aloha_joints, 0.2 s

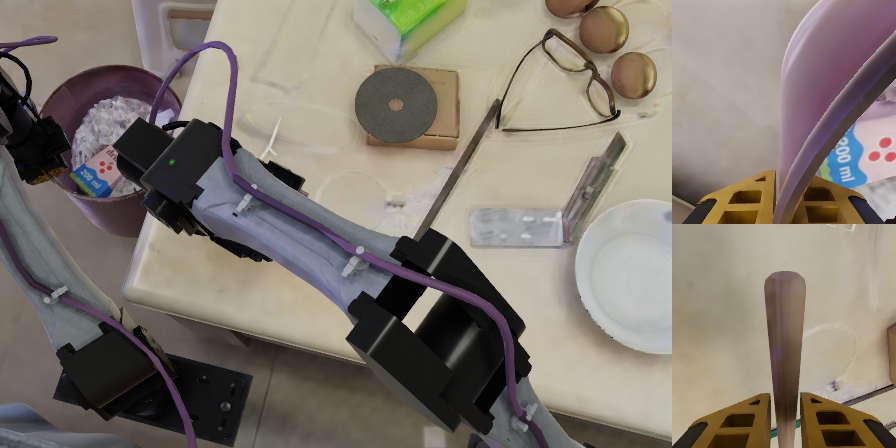R joints 67 131 109 -75 22 -5, 219 129 517, 31 -24 -92, 90 -25 36, 10. L joints 48 151 87 -29 -3 3, 263 529 274, -7 -1 -100, 70 -71 -4, 3. Camera 1 5 1311, 27 8 -96, 25 -97 -1
[0.829, 2.630, 1.515, -0.514, -0.048, 0.044, 0.03, 1.171, 2.278, 1.906, -1.306, 0.387, -0.080, 0.11]

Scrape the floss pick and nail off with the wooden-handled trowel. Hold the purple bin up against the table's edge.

[0.836, 2.491, 1.474, -0.592, -0.032, 0.056, 0.00, 1.215, 2.096, 1.707, -1.031, 0.538, -0.287, 0.00]
